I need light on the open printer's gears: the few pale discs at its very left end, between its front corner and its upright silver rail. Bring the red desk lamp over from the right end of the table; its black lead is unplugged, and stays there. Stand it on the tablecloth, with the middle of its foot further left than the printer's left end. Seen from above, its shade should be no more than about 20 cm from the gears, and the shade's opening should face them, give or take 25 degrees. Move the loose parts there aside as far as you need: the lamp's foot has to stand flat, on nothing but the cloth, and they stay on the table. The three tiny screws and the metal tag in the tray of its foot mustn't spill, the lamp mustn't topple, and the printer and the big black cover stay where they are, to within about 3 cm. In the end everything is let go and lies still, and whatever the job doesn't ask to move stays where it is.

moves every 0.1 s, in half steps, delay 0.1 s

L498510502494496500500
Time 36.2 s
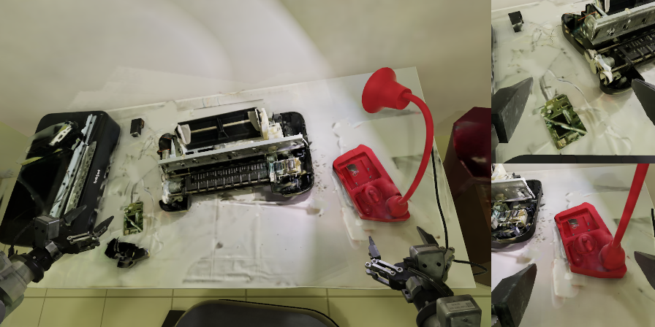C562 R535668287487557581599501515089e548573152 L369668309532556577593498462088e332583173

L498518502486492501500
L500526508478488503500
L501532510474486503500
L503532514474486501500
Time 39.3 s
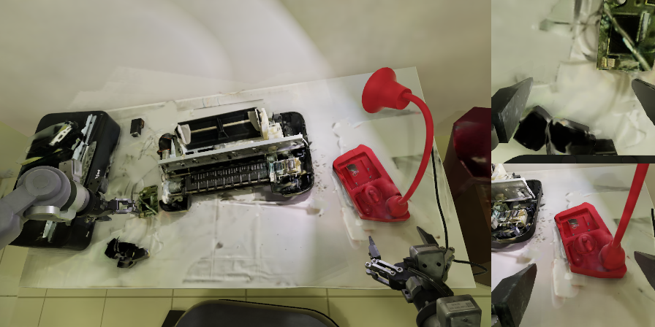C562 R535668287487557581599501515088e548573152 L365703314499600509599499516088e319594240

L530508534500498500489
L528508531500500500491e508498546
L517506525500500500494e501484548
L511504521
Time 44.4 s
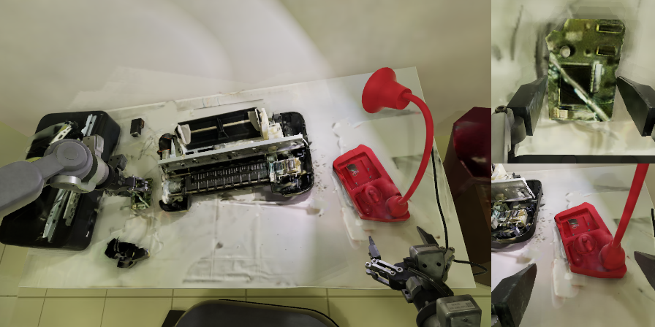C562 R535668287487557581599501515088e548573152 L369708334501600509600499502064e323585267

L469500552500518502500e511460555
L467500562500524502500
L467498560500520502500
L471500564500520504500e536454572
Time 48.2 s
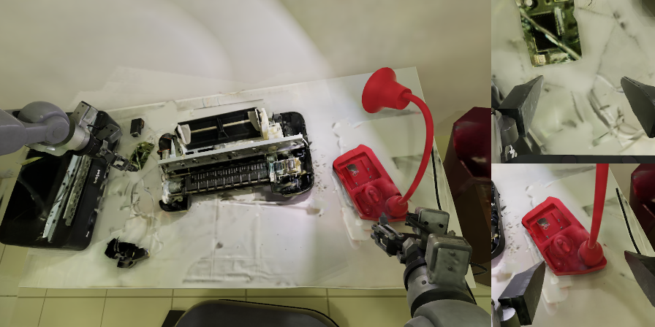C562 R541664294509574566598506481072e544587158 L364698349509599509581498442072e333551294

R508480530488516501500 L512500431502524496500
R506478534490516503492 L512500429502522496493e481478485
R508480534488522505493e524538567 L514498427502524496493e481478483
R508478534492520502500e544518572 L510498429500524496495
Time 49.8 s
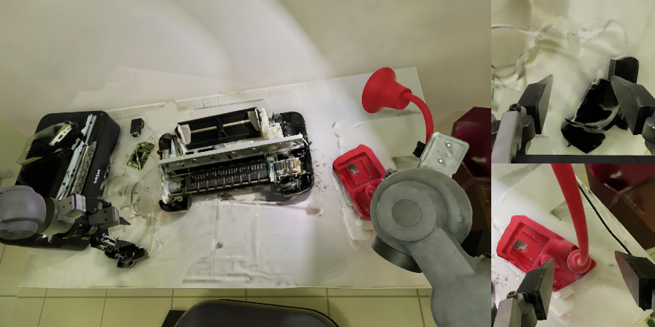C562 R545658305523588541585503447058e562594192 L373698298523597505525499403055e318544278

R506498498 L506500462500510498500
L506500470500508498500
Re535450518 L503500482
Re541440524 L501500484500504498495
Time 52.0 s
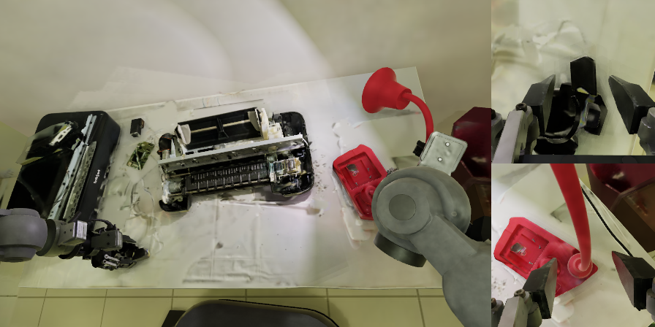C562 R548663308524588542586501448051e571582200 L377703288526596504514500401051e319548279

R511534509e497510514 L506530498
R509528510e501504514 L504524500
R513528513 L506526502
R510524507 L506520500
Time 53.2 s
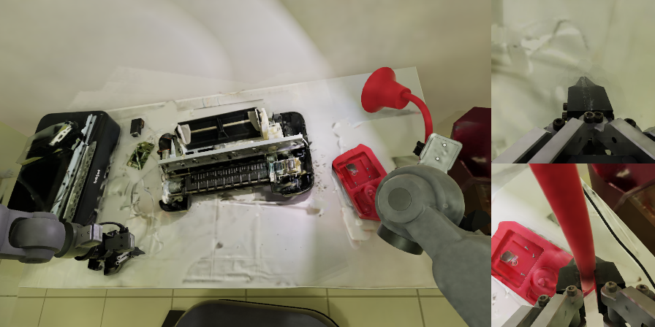C562 R550671312524588542585501448012e570586202 L379710288526597503515499401000e322554282

R500492498 L500486498
R500480498 L500472498
R500476502 L500478500
R503472510 L500492500
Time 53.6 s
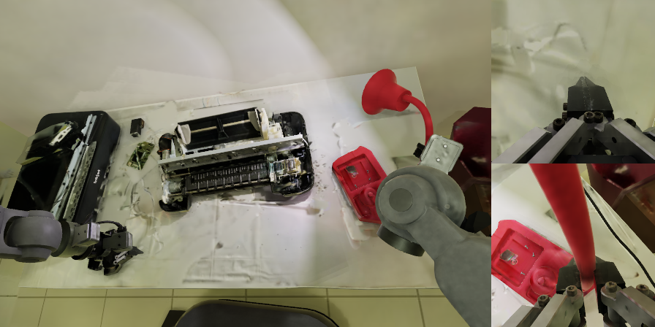C562 R550670310524589540585501448012e570585202 L379707288526596503515499401000e321553281

R505472512e511482509
R505472512e513480511
R503472512
R501478512
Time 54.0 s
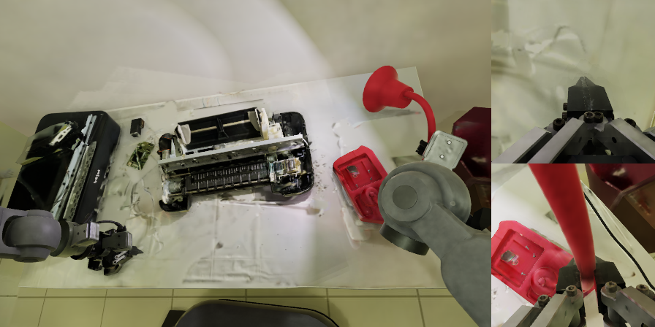C562 R550667310524589540585501448012e572582203 L379707288526596503515499401000e321552281

R501484512
R503486514
R503486514
R503488510
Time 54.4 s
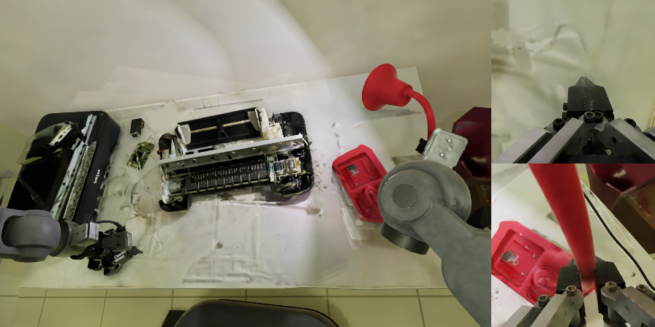C562 R550666310524588541585501448012e572582203 L379707288526597503515499401000e321552281

R502494504
R500498502
R500500502
hold
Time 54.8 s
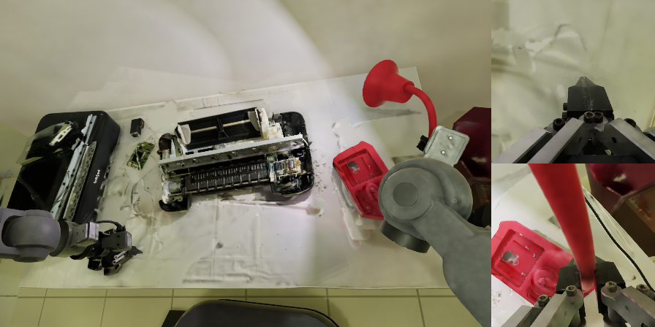C562 R550665311524588541585501448013e573579202 L379707288526597503515499401000e319551280

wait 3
R493500476498496500490 L494478498500500500514
R487498453498490500490 L490456499500500500511
R480498435500484500490 L484444499502500498531
R478498429500482498490 L478440497502500498524
R476500423496480498490 L472440496500500498516
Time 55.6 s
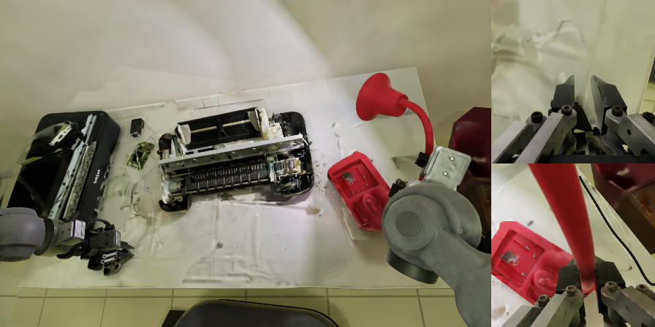C562 R547664301520587544590502455013e577567200 L374697287526597503515499401028e314545272

R464500428496480498490 L460462498502500496528e457476416
R458500434498482498490 L442484497502500494524e459492412
R448504435498482500490 L430494494502500494517
R468504456496488500490 L454498504502500498505
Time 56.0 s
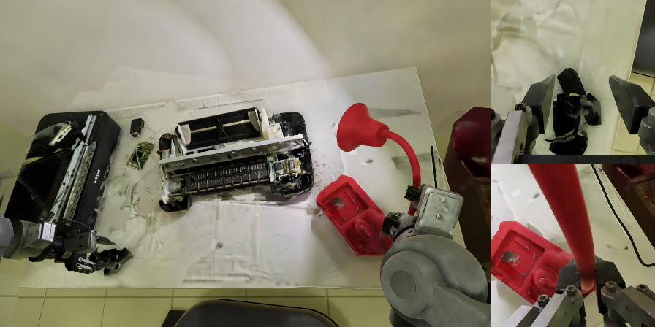C562 R539664290515587547594501467013e580553201 L364691285530595503513499401055e307541258

R458506462496490500490 L460510502500498498524
R444502469500488500490 L454516500502502494524
R424504462498488504490 L434522494502500496517e490510470
R450504473496494504490e491538472 L456516492500500498505e495508480
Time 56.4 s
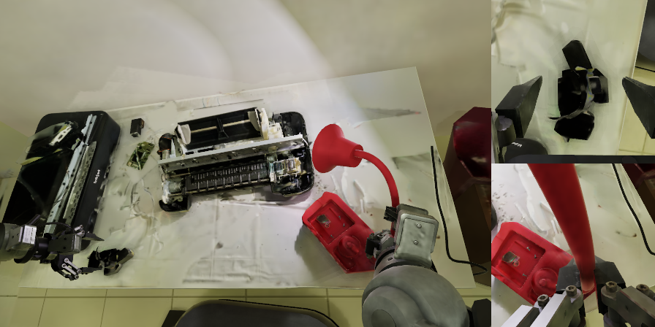C562 R530664283512588547597500476013e579554199 L355694285533594503512499401078e305541252

R447502485498496504490 L476516499500500500510
R438500493500492500490 L488520505500500498510
R415500493500492504490 L484524499500500498507
R442498495500496504490 L488518499
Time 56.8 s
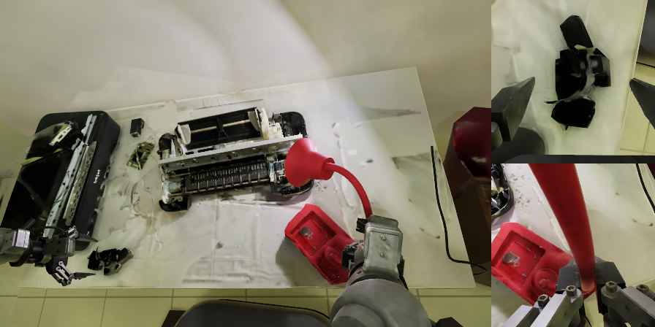C562 R519665281510588546598499480013e575568193 L351697284534594503512499401088e305542253

R442498501500496504490 L494508498
R434500506
R414500509500496506490
R438498507500496506490
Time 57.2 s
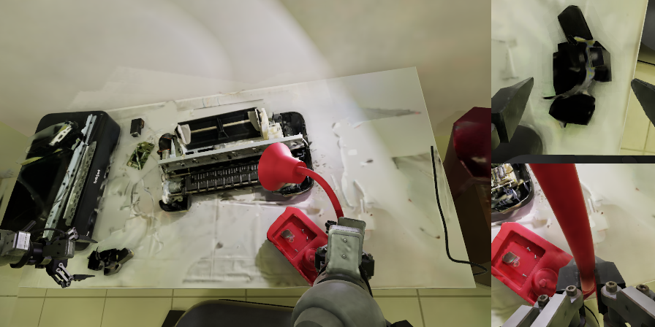C562 R507665282508588546599500483013e568583191 L351698284534594503512499401088e306543254

R445498511
R437498515500498500490
R415500519500496504490
R443500511e474544531
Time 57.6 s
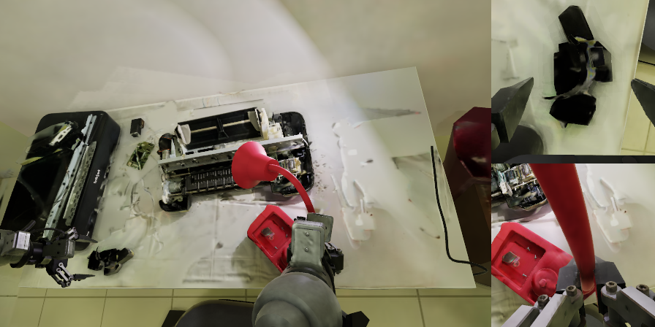C562 R496664285508588547599500485013e559598193 L351698284534594503512499401088e306543254

R447504515e476540539
R443506521
R431506524
R445504517
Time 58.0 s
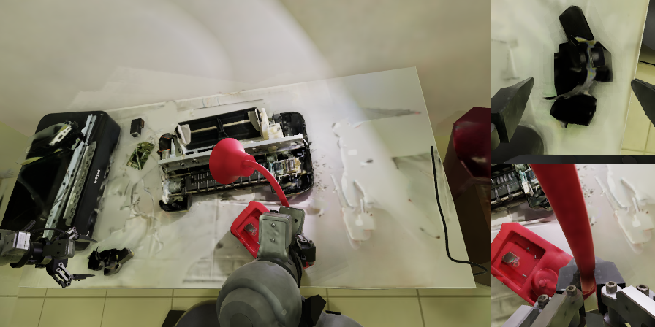C562 R485665289507588547599500485013e551608200 L351698284534594503512499401088e306543255

R463510512e484518535
R468516510e496510536
R474516509
R478514507500496500490
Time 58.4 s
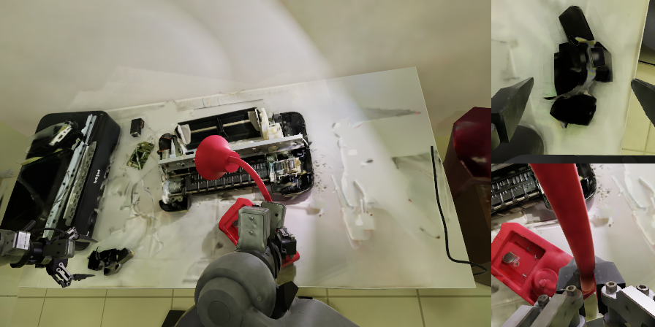C562 R480667291507588547599501485013e547613205 L351698284534594503512499401088e306543255

R480510505
R484508501
R488510499e505498516
R494514498e511494515
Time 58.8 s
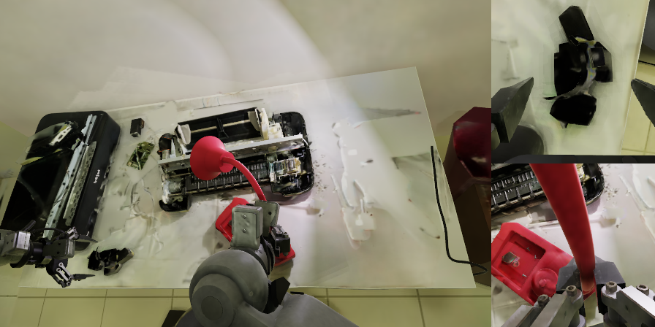C562 R477669292506588547599501486013e545614207 L351698284534594503512499401088e306543255

R498514498
R498514496
R498512494498500500533
R498508492498500500533
